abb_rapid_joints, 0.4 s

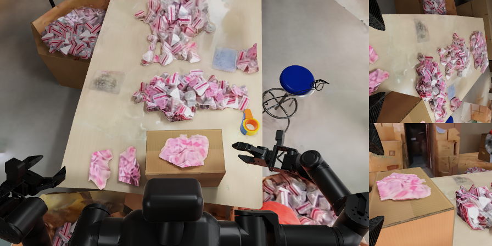R joints -11 -87 33 -101 -139 48 14, 374 -241 406, 33 83 -46, -15 -43 -89, 94. L joints 23 26 72 -152 -5 74 -94, 273 446 545, 77 -28 -58, -37 -93 -4, 95. Camera -37 -33 1547, 43 0 -90, 2 -100 1
T_ROB_R: MoveAbsJ [-11.2,-86.8,32.8,-100.7,-139.2,47.5,13.7], vmax, fine, tool0;
T_ROB_R: g_MoveTo 93.6;
T_ROB_L: MoveAbsJ [22.8,25.5,71.6,-152.1,-4.9,74.4,-94.4], vmax, fine, tool0;
T_ROB_L: g_MoveTo 94.6;

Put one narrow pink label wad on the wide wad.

T_ROB_R: MoveAbsJ [-10.8,-87.0,32.9,-100.7,-139.4,48.0,13.2], vmax, fine, tool0;
T_ROB_R: g_MoveTo 94.4;
